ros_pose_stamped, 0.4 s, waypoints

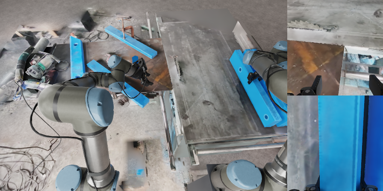R 596 -723 79, -1 0 -100, 5 -100 0, 50. L 596 -4 141, 15 -68 -72, -98 -21 -1, 75. Camera -103 47 995, 56 0 -83, -3 -100 -1
right_pose: {position: {x: 0.5958, y: -0.7229, z: 0.0794}, orientation: {x: -1.000, y: -0.026, z: 0.003, w: 0.002}}
right_gripper: {position: 0.0504}
left_pose: {position: {x: 0.5957, y: -0.0038, z: 0.1414}, orientation: {x: 0.720, y: -0.583, z: 0.295, w: 0.234}}
left_gripper: {position: 0.0748}

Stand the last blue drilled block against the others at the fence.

right_pose: {position: {x: 0.5965, y: -0.7230, z: 0.0775}, orientation: {x: -1.000, y: -0.026, z: -0.001, w: 0.001}}
right_gripper: {position: 0.0098}
left_pose: {position: {x: 0.5957, y: -0.0038, z: 0.1416}, orientation: {x: 0.720, y: -0.583, z: 0.295, w: 0.234}}
